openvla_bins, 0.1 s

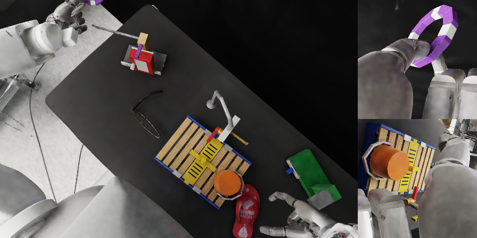R 246 269 716, -70 35 63, -46 46 -76, 94, tips -57 -47 198, -57 -158 195, -19 -80 96, 0 -82 92, 20 -87 81. L -301 -381 844, 73 -68 10, -22 -9 97, 8, tips -38 92 190, -37 106 191, -17 78 100, 1 80 93, 21 83 84. Camera 998, 0 -21 -98

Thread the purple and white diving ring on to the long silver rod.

128 128 128 128 128 128 255 128 128 128 128 128 128 128 128 128 128 128 128 128 128 128 124 129 132 131 125 128 0 128 128 128 128 128 128 128 128 128 128 128 128 128 128 128
